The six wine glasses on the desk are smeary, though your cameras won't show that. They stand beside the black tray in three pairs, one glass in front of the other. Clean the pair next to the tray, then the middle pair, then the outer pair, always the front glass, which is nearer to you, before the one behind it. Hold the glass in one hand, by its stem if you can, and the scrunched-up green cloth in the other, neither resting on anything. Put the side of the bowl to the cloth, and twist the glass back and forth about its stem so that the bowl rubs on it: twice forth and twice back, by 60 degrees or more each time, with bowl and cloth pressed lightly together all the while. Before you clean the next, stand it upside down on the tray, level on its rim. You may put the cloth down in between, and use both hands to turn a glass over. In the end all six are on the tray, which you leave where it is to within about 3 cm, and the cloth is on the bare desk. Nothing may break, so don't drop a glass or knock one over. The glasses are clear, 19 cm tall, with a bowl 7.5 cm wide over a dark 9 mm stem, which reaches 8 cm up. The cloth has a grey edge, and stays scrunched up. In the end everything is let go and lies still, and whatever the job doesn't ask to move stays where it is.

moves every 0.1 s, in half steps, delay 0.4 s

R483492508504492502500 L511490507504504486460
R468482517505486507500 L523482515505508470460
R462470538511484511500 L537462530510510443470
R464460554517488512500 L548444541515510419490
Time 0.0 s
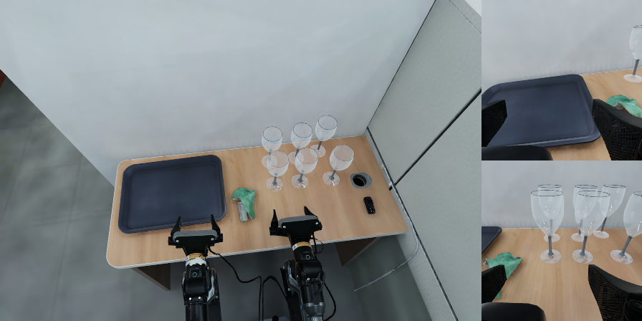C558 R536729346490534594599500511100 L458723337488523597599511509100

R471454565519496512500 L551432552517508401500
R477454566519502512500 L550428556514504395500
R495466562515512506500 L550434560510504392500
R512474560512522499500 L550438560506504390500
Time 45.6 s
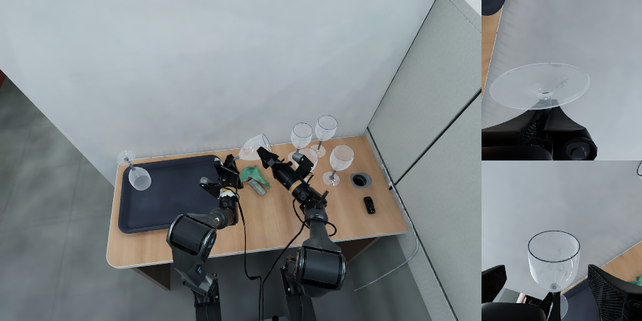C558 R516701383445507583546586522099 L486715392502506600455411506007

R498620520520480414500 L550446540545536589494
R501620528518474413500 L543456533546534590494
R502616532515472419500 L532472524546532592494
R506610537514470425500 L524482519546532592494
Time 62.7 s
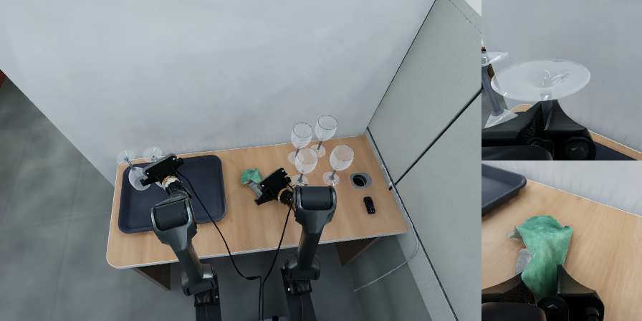C558 R515759385452562562579500561025 L413726397443518580581500558008

L502506498
L502506500
L500506500
L500506500
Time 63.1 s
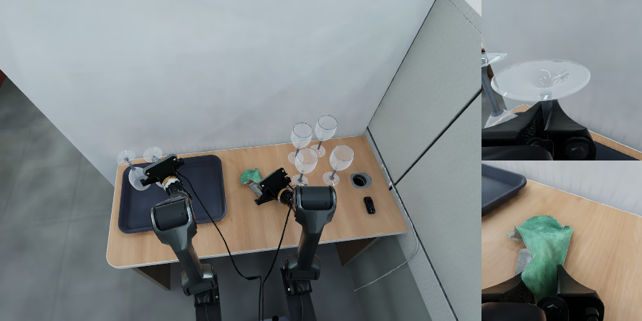C558 R515759385452562562579500561025 L414726397443517581582500557008

L500506498
L500506500
L500506500
L500504500
L500504500
L500504500
L502504500
L502504500
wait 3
R500498500500500500540 L500504498500500498540
R500498500500500500540 L502502498500500498540
R502498500500500500540 L502500498500500498539
R497490506504500502540 L500492500504500500519
R499468506513500509532 L514484483504500500506
R501448506519500514518 L528480465
R506408499532502522505 L552474447511500493500
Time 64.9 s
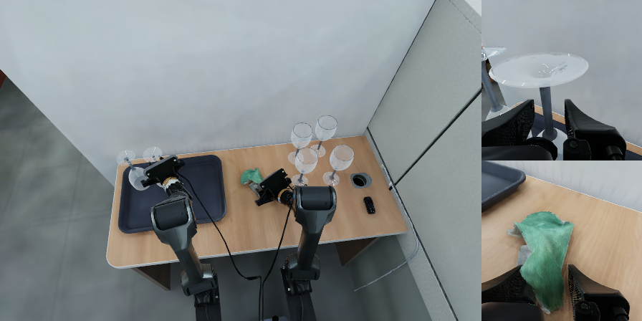C558 R516760384453564561579500561060 L414727396444519580582501557043

R511378495543504527500 L565468439517500488500
R530382485540522517500 L583464461534504464500
R549396479534540506500 L596462484546506445500
R574418470524556501500 L605462499554510426500
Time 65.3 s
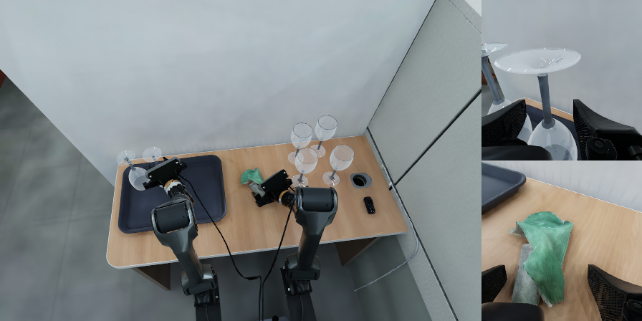C558 R516758383452561563580500560099 L417728393445521581583500556055

R591434462518566500500 L608464502555510418500
R606434465518568504500 L607466496552512413500
R616426472519570508500 L606468491550512411500
R610414488523562511500 L602468485546512409500
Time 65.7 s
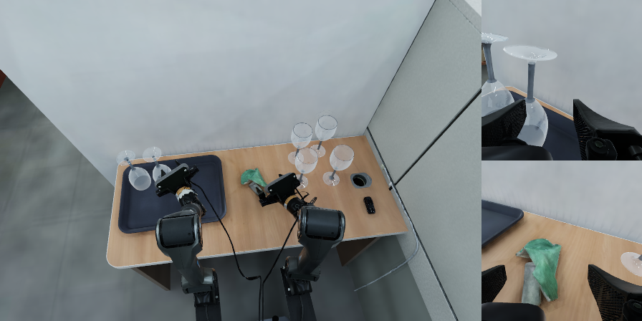C558 R522742379459546579588496547099 L432724388452518586582475551055

R601406497523554511500 L601470481543514406500
R578418501521540508500 L597470476537514405500
R560424507519530506500 L594472472533516403500
R535442508516518504500 L590474468527516402500
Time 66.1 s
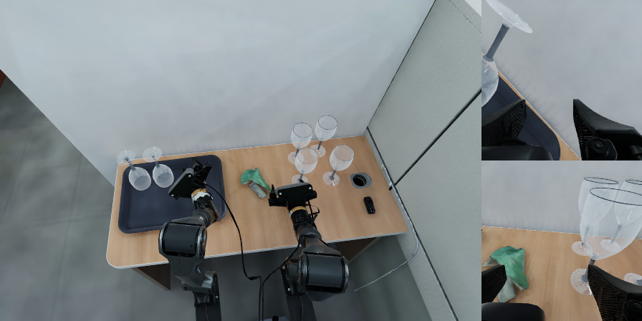C558 R538732373492539592599495511099 L451721387466515593560428533055

R519456510514508502500 L589474463525516402500
R511466511512504499500 L581476463518516407500
R507468511510502497500 L571478461516516411500
R505466511510502497500 L552480467512512429500
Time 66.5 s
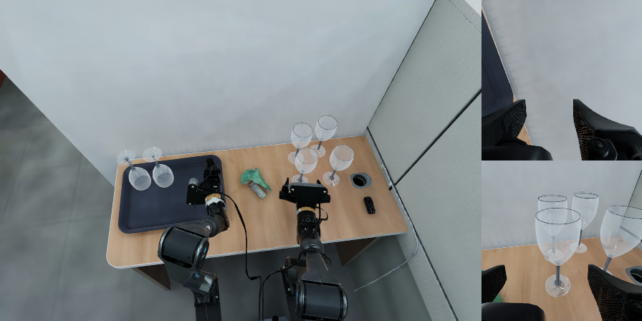C558 R550724372511533594599500489099 L468718384482512598515402514055

R505466511510500497500 L537484474508508447500
R505472511510500497500 L518484486507504471500
R501484506506500499500 L505486492506500485500
R502490504 L496488498505498494500
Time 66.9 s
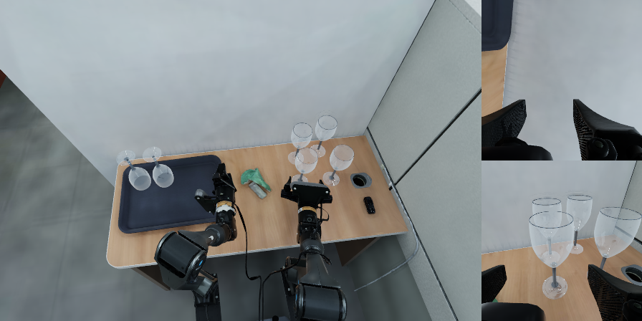C558 R551723372513533594599501486099 L482716378497509600467406507055

R502492502 L496488498
R500494502 L496488500
L496488500
L498490500
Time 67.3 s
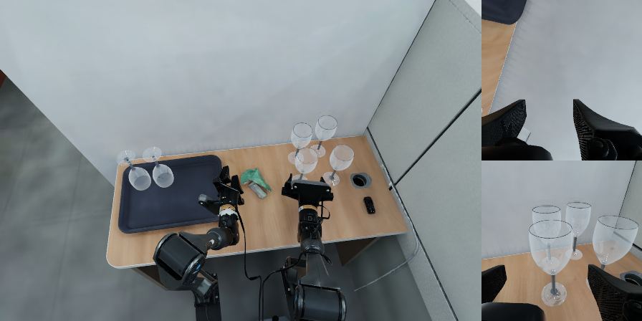C558 R552720373513529595599500486099 L486715376501508600451413507055

L498494500
hold
hold
hold
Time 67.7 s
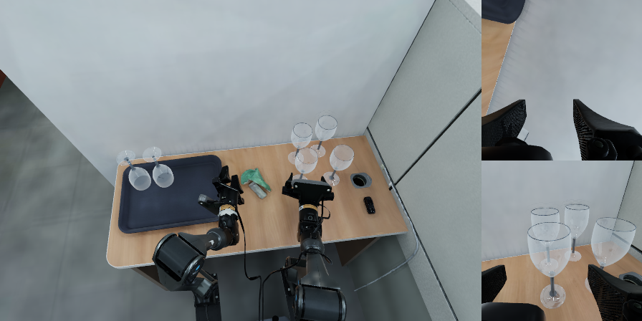C558 R552719373514529595599500485099 L486714376500507600450414506055

hold
hold
R502502514
R505502531
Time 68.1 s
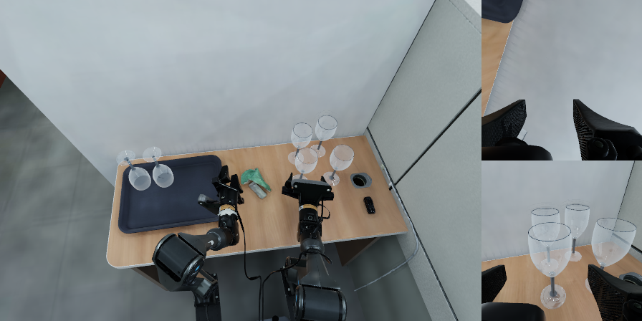C558 R552719373514529595599500486099 L486714376500506600450414505055

R510508559
R511518580
R511522580
R510526572
R508520553
R506520541
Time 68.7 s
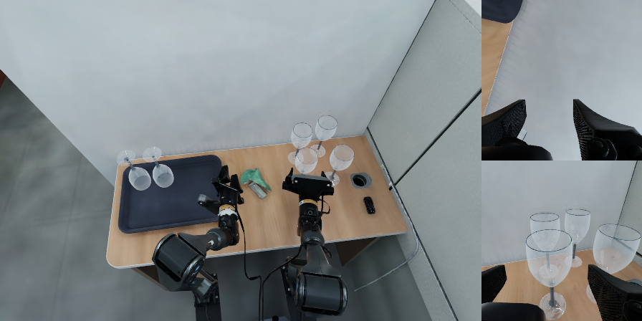C558 R552718377514527595599500485099 L486714376500506600450413505055

R504516523
R501512510
R500508504
R500508502
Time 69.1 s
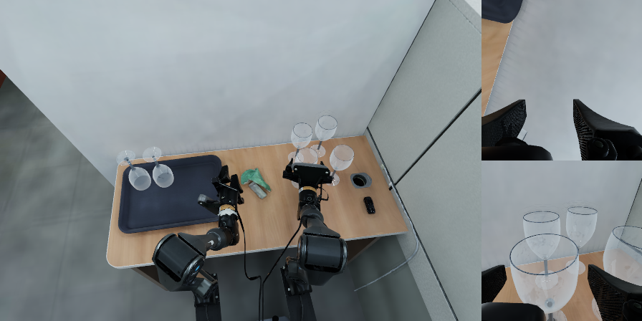C558 R554722390514528595599500485099 L486714376500506600450413505055

R502510502
R502510500
R500508500
R500504500
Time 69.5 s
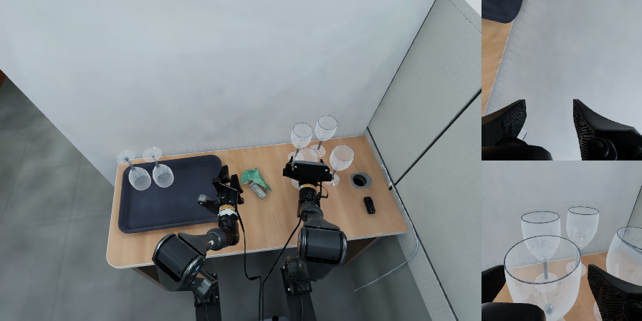C558 R554723392514528595599500486099 L486714376500506600450413505055

hold
hold
hold
hold
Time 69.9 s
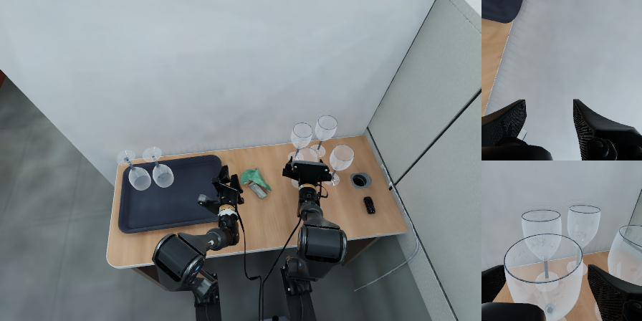C558 R554723392513528595599500486099 L486714376500506600450413505055

R502502500500500500492
R502502500500500500492
R502500500500500500485
R500500498502500500485
R500500500502500500485
R500500500500500500485
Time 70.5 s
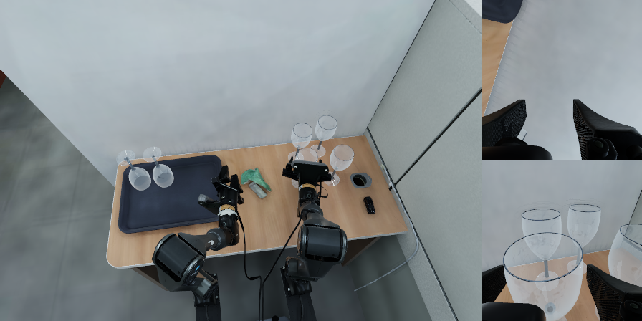C558 R554724392513529595599500486094 L486714376500506600450413505055

R500502498498500500485
R500504498498500500492
R499484494498500500492
R499464492498500500492
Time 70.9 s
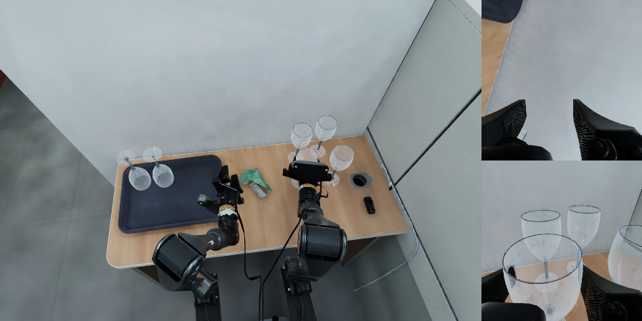C558 R554723393513528595599500486076 L486714376500506600450413505055

R480454500502496514490
R462442514511494529490
R430436529518488554490
R405432538522484571490
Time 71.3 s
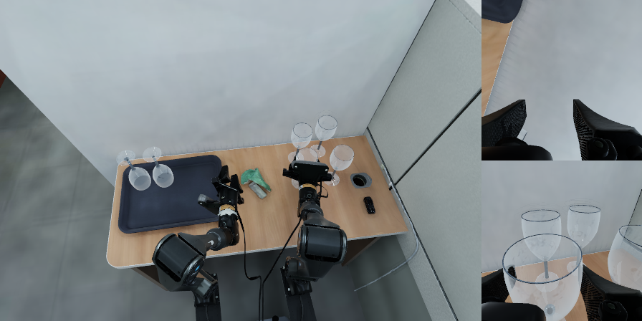C558 R554723392513529595599500486076 L486714376500506600450413505055

R387432536521478583490
R380436533517476586490
R373436520513470586490
R370432510513464586490
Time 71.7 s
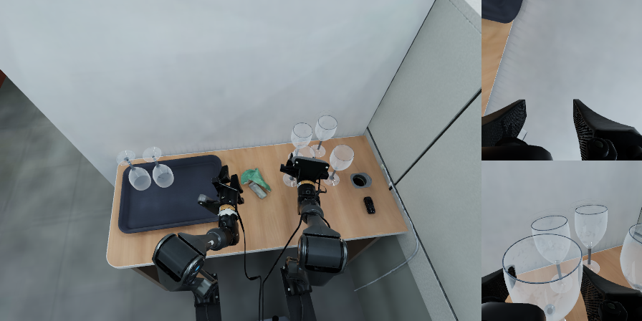C558 R550719393508530595598514487076 L486714376500506600450413505055

R376434490510458578490
R382436477508454569490
R405448469506458551490
R425458470506464537490
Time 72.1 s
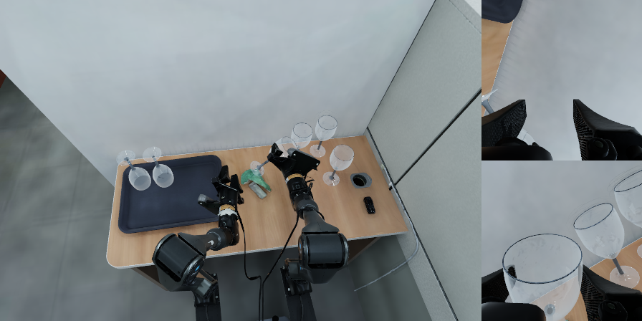C558 R530712398483522596579561500076 L486714376500506600450413505055

R456470479506478523490
R475480487505488513490
R489486495503496506490
R494488497
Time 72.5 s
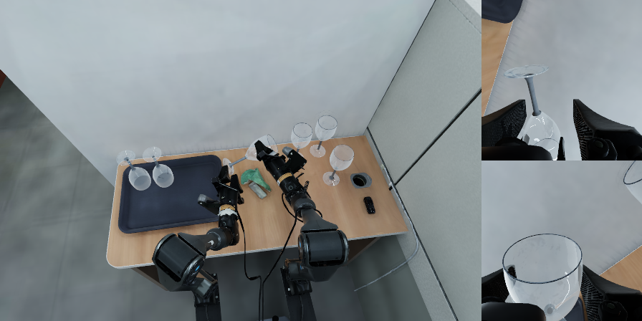C558 R513705395458510590552584515076 L486714376500506600450413505055

R494488497
R494488497
R494488497
R496488498
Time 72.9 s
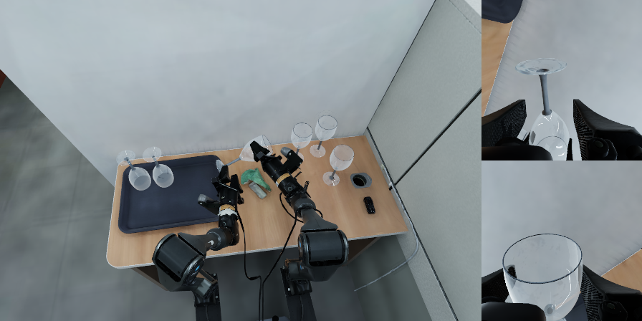C558 R510704393452507588546587518076 L486714376500506600450413505055

R498490498
R500492500
R500494500
R500494498
R500496498
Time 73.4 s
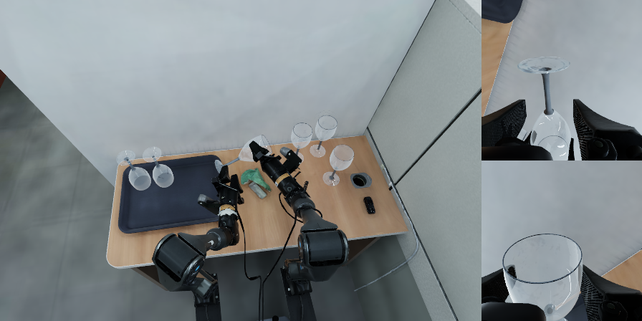C558 R509703393451506587545588519076 L486714376500506600450413505055

hold
hold
hold
L500502518500502500485
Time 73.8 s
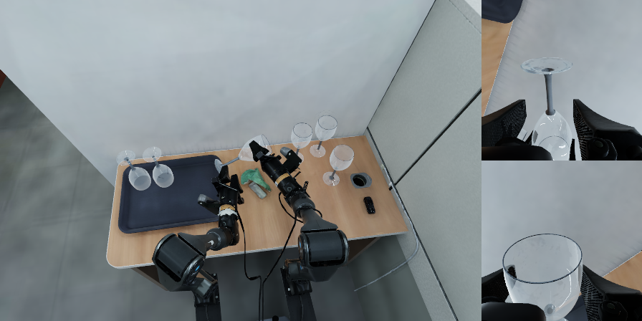C558 R509702393452505587544588519076 L486714376500506600450413505055

L502506538502502502485
L505506565502504502491
L507506581
L506502573
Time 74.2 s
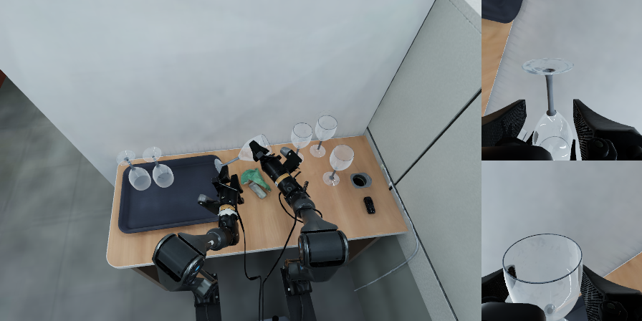C558 R509702393452505587544588519076 L486714376500506600450413505055

L506504559
L504506535
L502506518
L501504508
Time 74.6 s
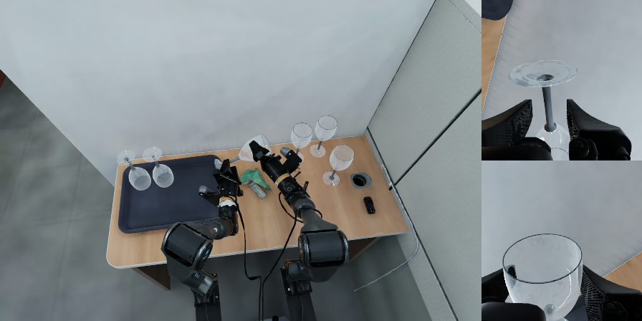C558 R509702393452505587544588519076 L486714385501505600452412505041

L501504506
L501504506
L501502506
L502502504
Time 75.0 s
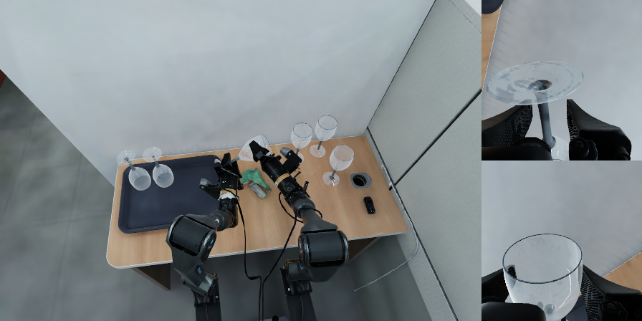C558 R509702393452505587544588519076 L486715390502505600452412505041

hold
hold
hold
L500500500500500500460
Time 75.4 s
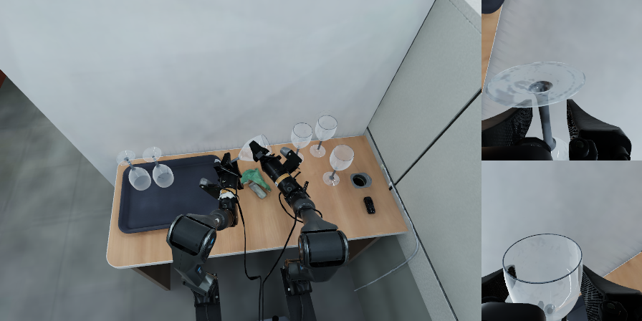C558 R509702393452505587544588519076 L486715391502505600452413505041

L500500500500500500460
L500500500500500500474
L500498500500500500494
L500498500500500500494
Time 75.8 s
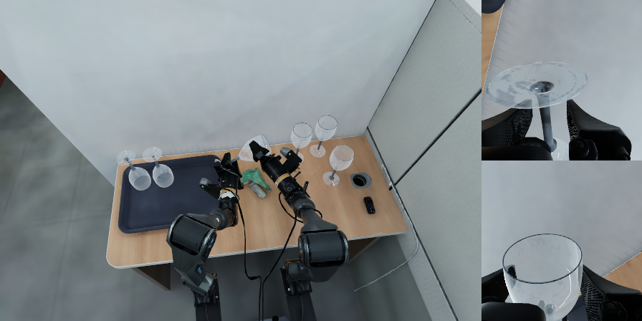C558 R509702393452505587544588519076 L486715391502506600451413506034

L500500500500500500494
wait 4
R500500502500500500525
R500500500500498500525
R514498483500500500516
R526500467 L498492500
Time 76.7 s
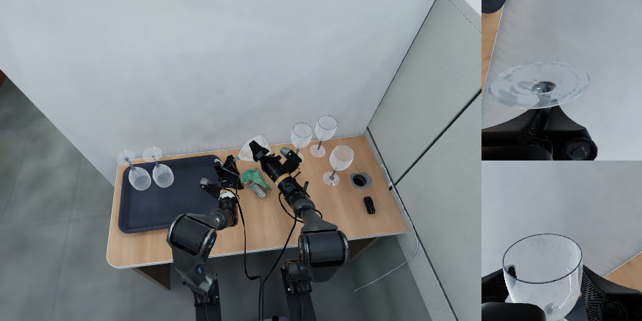C558 R509702393452505587544588520076 L486715391502506600451413506007

R534506445 L498490500
R538514432494498495500 L498492502
R525540436498496480500 L509480511509506511494
R512566447500494466500 L522466523514512524494
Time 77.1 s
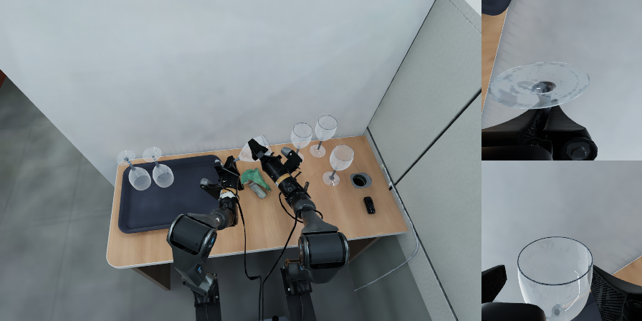C558 R510700392451502587543588521099 L486717391502508600452413508007

R501596454506490444500 L542448539525526549494
R497612453512488429500 L555434548533536566494
R496620467515482417500 L561434549539540581494
R498622482516480413500 L562438543543540587494
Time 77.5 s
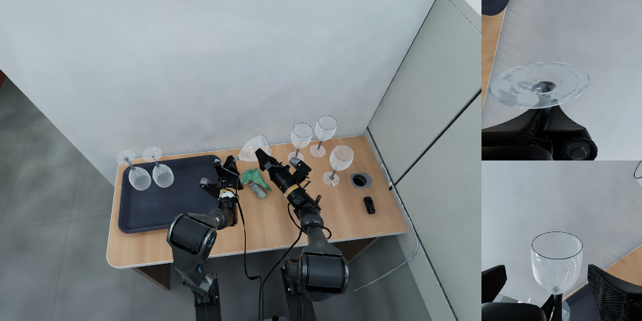C558 R515701382451504587547585523099 L487716392503506600454412507007

R503620508514474413500 L555450534545538589494
R507618525514472413500 L547460529546536590494
R510612537513470421500 L536476522546534592494
R515604546512470427500 L528486517548532592494
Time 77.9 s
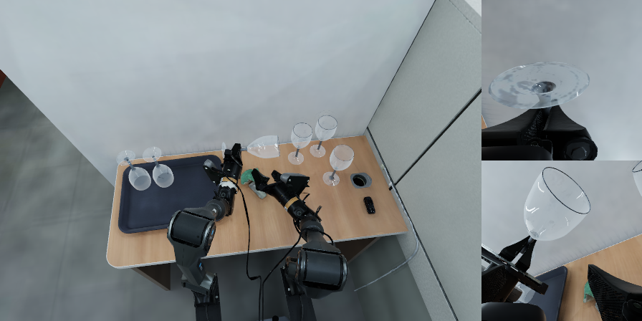C558 R514716375447516584572561534099 L494707399522494597488401497007

R514588538508476445500 L519500510548530592494
R513574528503480456500 L509510507548530592494
R511550513499490474500 L496524504546530592494
R510534505496496485500 L486534502546530592494
